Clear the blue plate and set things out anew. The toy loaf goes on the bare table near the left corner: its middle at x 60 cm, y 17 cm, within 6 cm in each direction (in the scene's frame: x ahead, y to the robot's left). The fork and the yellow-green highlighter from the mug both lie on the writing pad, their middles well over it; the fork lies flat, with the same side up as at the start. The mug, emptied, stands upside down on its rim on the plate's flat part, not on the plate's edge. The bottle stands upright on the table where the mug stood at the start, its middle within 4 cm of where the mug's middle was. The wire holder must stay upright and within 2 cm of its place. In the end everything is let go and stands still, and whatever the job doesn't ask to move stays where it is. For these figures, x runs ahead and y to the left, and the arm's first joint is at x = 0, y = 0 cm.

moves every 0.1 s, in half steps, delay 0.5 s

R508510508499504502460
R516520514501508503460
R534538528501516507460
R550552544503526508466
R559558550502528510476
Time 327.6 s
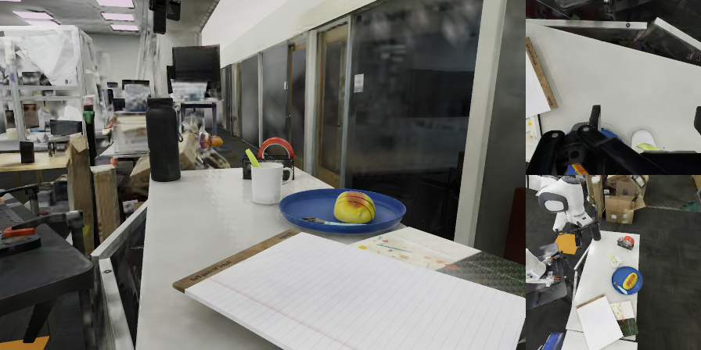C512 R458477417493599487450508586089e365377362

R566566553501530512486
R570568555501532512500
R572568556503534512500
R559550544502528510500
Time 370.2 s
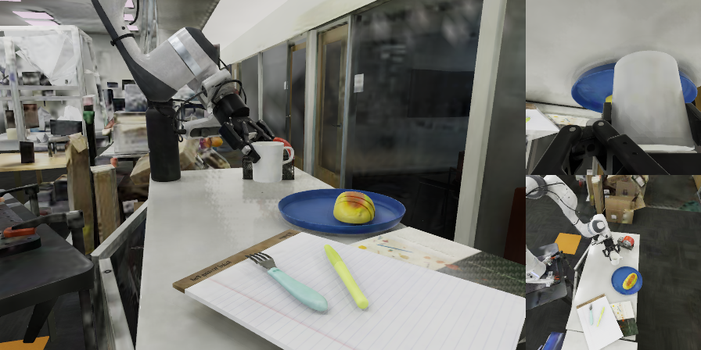C512 R503538450558570458558501581070e393412432

R503502503
R504502502
R503502503
R504502502
R504502502
R504502502
R504502502
R504504502
R502504501
R502504501
R502504501
R500504496503500503490
R498504490508500508490
R489506475516502518490
R480510465525502528490
R469508451535504540490
R459502445541504545490
R453496444544506548490
R447492446544504548490
R444490449545504546490
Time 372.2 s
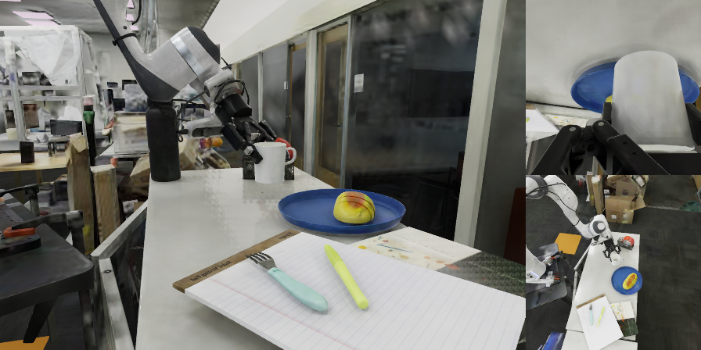C512 R504540448555573459558501581070e397410429

R443490451546504544490
R445492452544504544490
R448492450543504541490
R450492449541504540490
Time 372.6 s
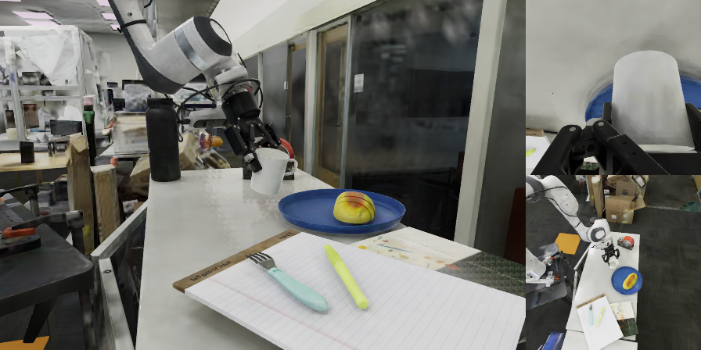C512 R502542438536589471561501579070e406404418

R449494447539504539490
R450494445539504541490
R449494447538504543490
R451496448538504543490
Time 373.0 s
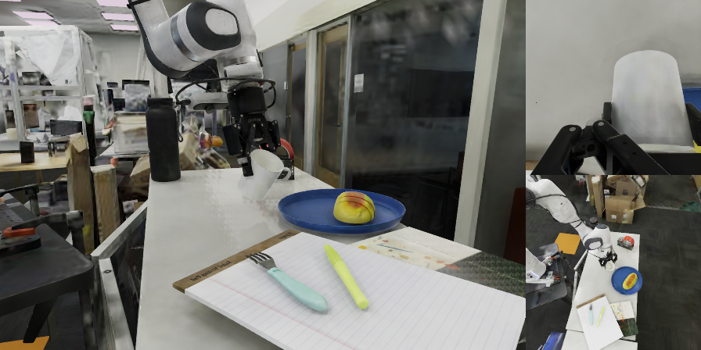C512 R498543430514599490563499577070e415397401

R458496453538506543490
R463496455539506541490
R468502458539506541490
R471512461538506543490
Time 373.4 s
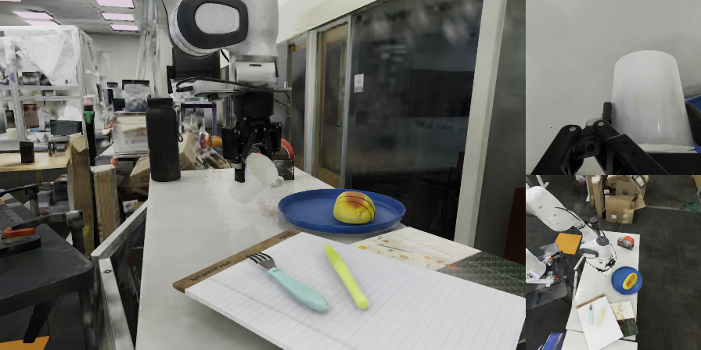C512 R493544421493599509565498576070e421395387

R475520463538508543490
R482536472532508536490
R488548484526508529490
R489550495521506522490
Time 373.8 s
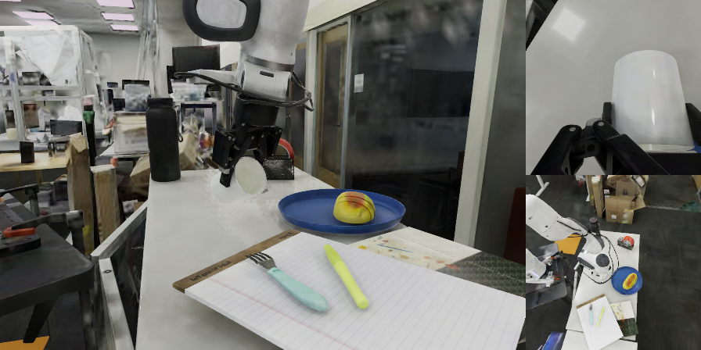C512 R488542413475594525567499575070e424396377

R493540506514504517490
R496532514510504511490
R500526515506504507490
R498522514504504506490
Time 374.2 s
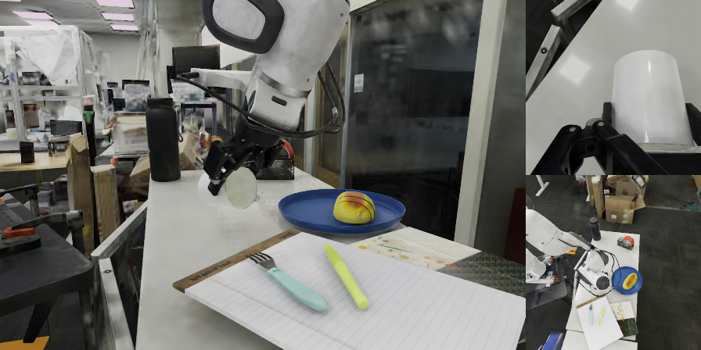C512 R484544404458582540568500573070e430401369

R497516512502506505490
R495514511503506503490
R494514508503506503490
R494514508503506503490
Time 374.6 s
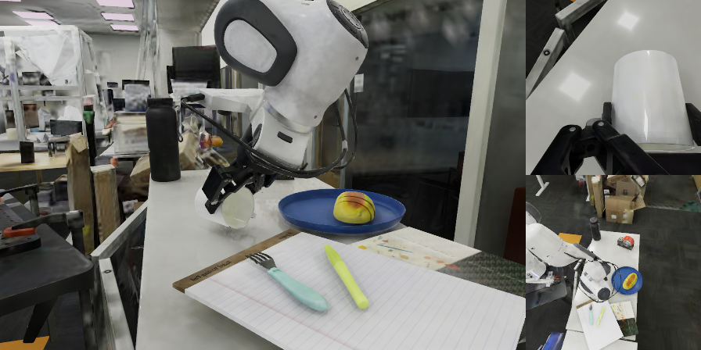C512 R483551403453576545568500573070e437408366

R496516509501506503490
R497516507501506503490
R497516507
R497516507501506503519
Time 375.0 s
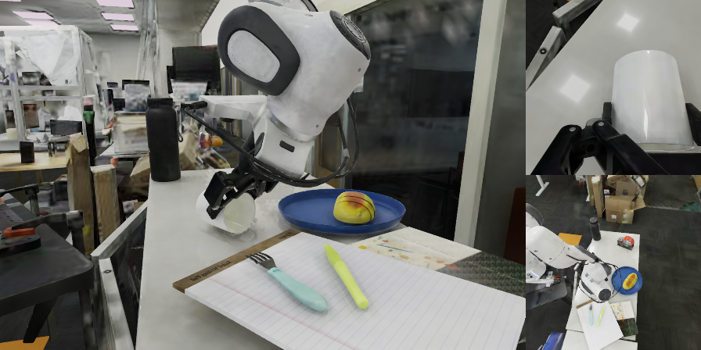C512 R483552403452575545568500573070e438410366

R497516507501506503519
R498514505501506503519
R497514507501506503513
R498512505
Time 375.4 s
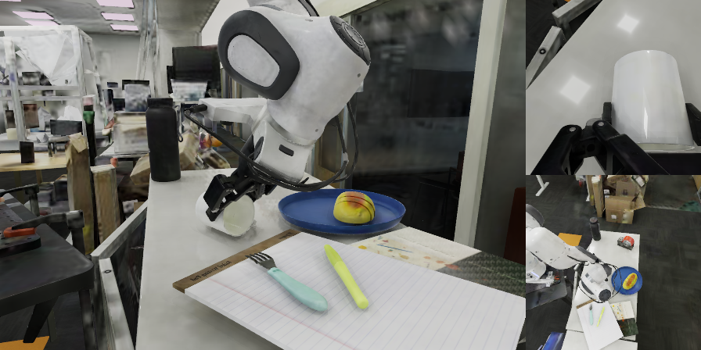C512 R483553403452575545568500573070e439411366

R498510505
R498508505
R498508505
R497506501
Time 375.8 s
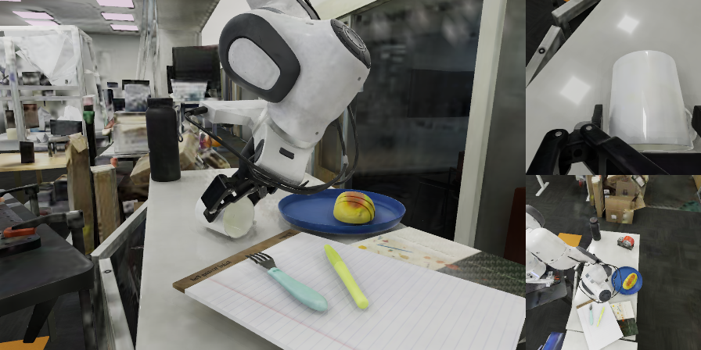C512 R483554403451575546568500573089e439411366

R500504500
hold
hold
hold
